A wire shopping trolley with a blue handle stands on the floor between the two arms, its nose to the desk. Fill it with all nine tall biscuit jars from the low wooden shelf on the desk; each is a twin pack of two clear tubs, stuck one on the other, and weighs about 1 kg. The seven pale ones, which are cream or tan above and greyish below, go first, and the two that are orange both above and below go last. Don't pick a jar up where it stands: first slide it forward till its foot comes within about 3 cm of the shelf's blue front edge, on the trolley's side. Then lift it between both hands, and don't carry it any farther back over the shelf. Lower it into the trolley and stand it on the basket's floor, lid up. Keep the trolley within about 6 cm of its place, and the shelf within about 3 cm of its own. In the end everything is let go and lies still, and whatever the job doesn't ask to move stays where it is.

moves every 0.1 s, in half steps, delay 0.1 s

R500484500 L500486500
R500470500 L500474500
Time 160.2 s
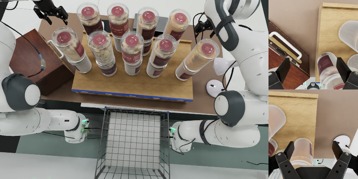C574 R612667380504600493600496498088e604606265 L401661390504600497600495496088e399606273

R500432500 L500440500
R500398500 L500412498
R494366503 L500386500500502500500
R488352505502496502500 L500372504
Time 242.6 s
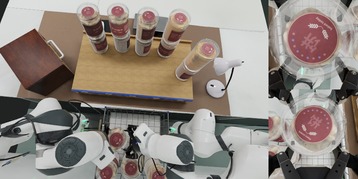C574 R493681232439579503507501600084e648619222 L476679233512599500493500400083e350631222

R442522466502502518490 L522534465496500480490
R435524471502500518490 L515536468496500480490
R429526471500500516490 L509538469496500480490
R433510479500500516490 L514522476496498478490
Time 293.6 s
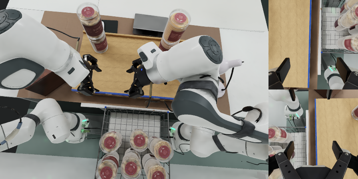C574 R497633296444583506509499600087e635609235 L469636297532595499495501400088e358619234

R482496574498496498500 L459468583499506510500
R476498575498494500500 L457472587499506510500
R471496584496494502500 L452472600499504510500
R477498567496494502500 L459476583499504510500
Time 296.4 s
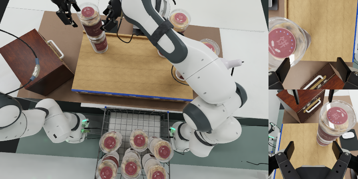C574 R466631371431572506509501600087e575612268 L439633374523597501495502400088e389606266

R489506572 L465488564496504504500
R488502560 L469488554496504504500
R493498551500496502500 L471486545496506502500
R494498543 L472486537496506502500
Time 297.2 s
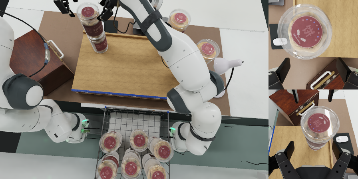C574 R461632385430571506508499600087e566624283 L434633387521598501495502400088e401607277

R503500524 L476490523496506500500
R504500520 L478492518496506500500
R506500515 L479492512496506500500
R507498509 L483492508496506500500
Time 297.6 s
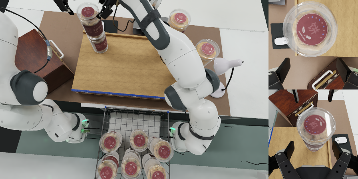C574 R460632387430571506507499600087e565627286 L433633390521598500495502400088e403608280

R509498507 L484490504496506500500
R511498505 L482490502496506500500
R510498503 L484492504
R511500505 L490492503
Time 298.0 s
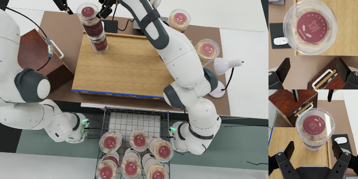C574 R460632388430571506507499600087e564629288 L432632390521598499493500400088e405608282

R506500503 L498494502
L500496500
hold
hold
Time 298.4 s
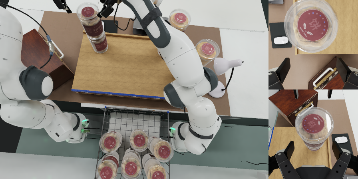C574 R461632389430571505507500600087e565630289 L431632391520598498492500400088e406609284

hold
hold
hold
hold
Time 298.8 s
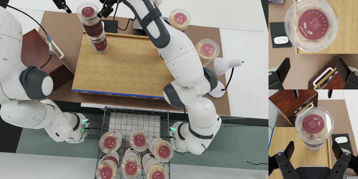C574 R461632389430571505507500600087e565630289 L431632391520598498492500400088e406609284

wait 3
R500518500 L502520496
R500538498 L502538496
R496564498 L506562497
R494578499 L510574495
R499566492 L511562489
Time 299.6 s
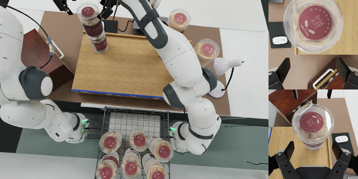C574 R460637390430571505509501600087e564630288 L431637392521598497493499400088e405609283

R497552488 L518552482
R494536485 L522540482
R490528483502496504500 L524532483504500504500
R492518483502496504500 L519522486504498504500
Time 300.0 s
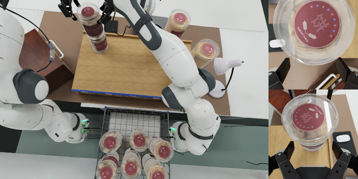C574 R458646391431572506509501600087e562630287 L434645392523597496491498400088e403608281

R490512485502496504500 L519512486505496506500
R489504487502496504500 L519504488505496506500
R487502489502496504500 L519498488505496506500
R483502492504496504500 L519498490505496508500
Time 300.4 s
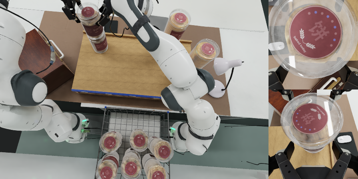C574 R456648390431572505509501600087e561630286 L437647391523597496490498400088e403608280

R479502494504496504500 L519498490505494508500
R476502499 L519498492507494507500
R478502500 L517498492505496506500
R482502504 L513498491505496506500
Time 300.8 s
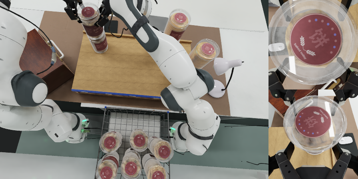C574 R454647389430571505509501600087e561630286 L439647391523597496491498400088e403608280

R484502502 L513498491505496506500
R486500501 L513498491505496506500
R486500501 L513498491504496504500
R486500501 L513498491504496504500
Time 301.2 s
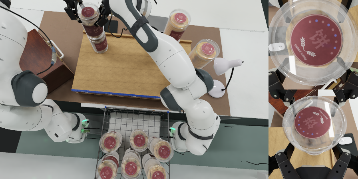C574 R454648389430571505509501600087e561630286 L439647391522597496491498400088e403608279

R488500501 L513498491
R490500499 L511498491
R492500499 L511498493
R494500499 L513498493
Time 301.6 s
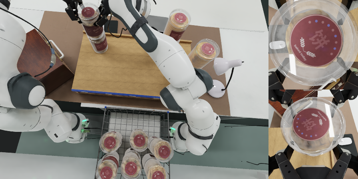C574 R453648389430571506508500600088e561631286 L439647391520598498493500400088e402607278

R494500499 L513498495
R494500499 L513498495
R494500499 L513498495
R496500500 L513498495
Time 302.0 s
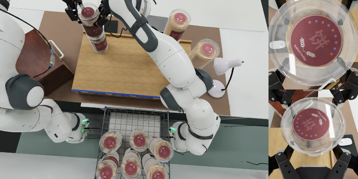C574 R453648389429571505508500600088e561631287 L439647390521598499493500400088e401607277

R496500500 L513498495
R496500500 L513498495
R496500500 L513498495
R496500500 L513498495
R496500500 L513498495
R496500500 L513498495
R494496499500500500490 L516494496500502500490
R494490499500500500490 L516490496500502500490
R493484489500500500490 L514484484498502500490
R491480477 L515480472
R491480453496500500490 L515480448494502499490
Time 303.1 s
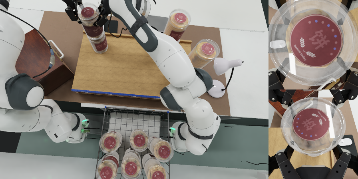C574 R453648389429571505507500600087e561631286 L438647390520598499494500400087e401607277

R488482429 L514482424492502497490
R490482403 L515482398491504495490
R494482382 L519482379493504493490
R500482385 L526484383495504490490
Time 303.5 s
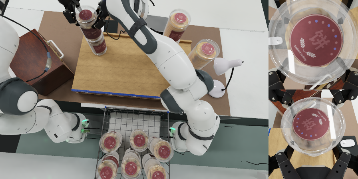C574 R450647384430571504506501600087e561628283 L435647385516599499495499400086e396606273

R503484381496504502490 L531486378495504488490
R505482381496506502490 L535486380497504488490
R508484390496506504490 L537486390497506488490
R508482390498506504490 L538486387497506488490
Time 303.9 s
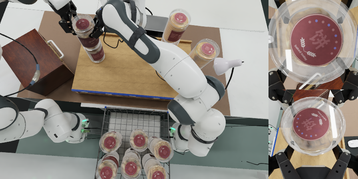C574 R448648369431572502505501600087e565619272 L433647370516599497495498400085e385606262

R506484389498506504490 L536486386497504488490
R505482393498506504490 L537486392499504490490
R502484389496506504490 L534486386497504490490
R500484385497506506490 L532486384497504490490
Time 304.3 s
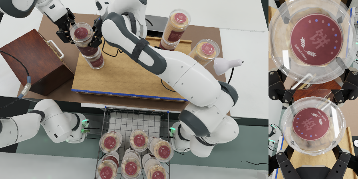C574 R448648356431572503505501600086e572612264 L433647357517599497495498400085e375608253

R501484391497506506490 L531488390497504492490
R500484389497506506490 L530488388497504492490e465524433
R500484387497506506490 L532488384497504492490
R501484393496506504490 L531488392497504492490
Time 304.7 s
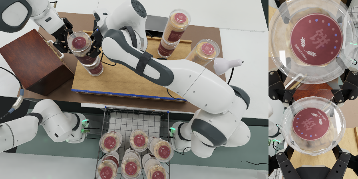C574 R447648343431572503505501600086e579608259 L432647344517599498495499400085e368612243

R500484389496506504490 L532488388495504490490
R500484387496506504490 L532488386495504490490
R501484395497506506490 L533488394495504488490
R501482393497506506490 L535486390495504488490
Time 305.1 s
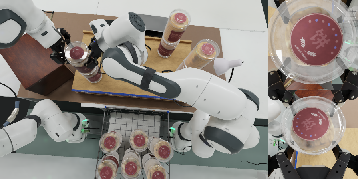C574 R446648329431572503505500600086e585605255 L431647330516599498494499400084e362617234

R501482391497506506490 L536486388495504488490
R502482409494506505490 L538486407493502489490
R500460426495506507490 L546464423493502487490
R498436442497506506490 L552440438493502487490
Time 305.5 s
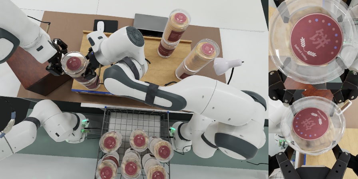C574 R445647316431572503505501600086e591604252 L429647317515599499494500400084e357622227

R513420448499506506490 L574424444495502487490
R529408449499506506490 L597412443494502485490
R553422446499506506490 L620426441494502485490
R571440444499508506490e593494466 L638444439492504485490
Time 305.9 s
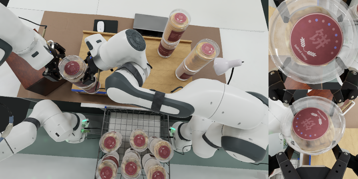C574 R447642309432573502504501600086e595603250 L431641310515599500495501400084e357624225

R565458453499508508490e587496467 L635460447493504487490
R574468454499510508490 L641470449493506489490
R578474458499510508490 L648474452493506487490
R573476464499510508490 L645476460493506487490
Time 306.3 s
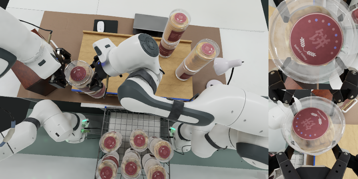C574 R456639301433574501503501600086e606603246 L440639302515599501495502400083e358623224

R578476462501510508490 L650478458491506487490
R582476457501510508490 L654478453491506487490
R578476460501510508490 L648478456491506487490
R580476453501508508490 L652478450491506487490
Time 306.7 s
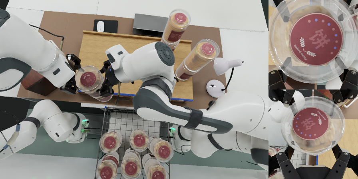C574 R467640296433574502504501600086e617604242 L451639296515599502495503400083e361622224

R581476449501508508490 L653478446491506487490
R575476452501508508490 L647476448491506487490e555460528
R572476442501508508490 L645476440491506487490e553462525
R568476436501508508490 L640476433491506487490
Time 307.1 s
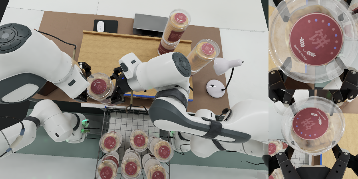C574 R478640288434575502503501600086e629607237 L462640289515599502495503400083e363621224

R558476440501508510490 L632476436491506487490
R551478432501508510490 L625476428489506487490
R547480427501510510490 L621476423489506487490
R537478436501510510490 L610476434489506487490
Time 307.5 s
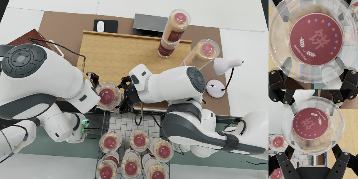C574 R486641278435576502503501600085e638611232 L470641278515599503495504400082e364620223

R535480432501508510490 L609476428489504487490
R535480428501508510490 L609476424489504487490
R525478447501508510490e543534473 L599476443489504487490
R524478445501508510490e543536473 L598476441488504485490
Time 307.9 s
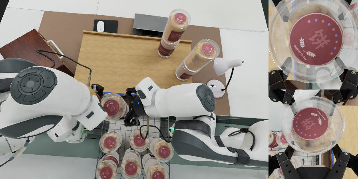C574 R491642267435576502504501600085e645615228 L475642267515599503494504400082e364621223

R524480443501506510490 L600476439488502485490
R522494443499506510490 L598492439488502485490
R518510444499506512490 L594506440488502485490
R508532463499506512490 L584530461486502485490
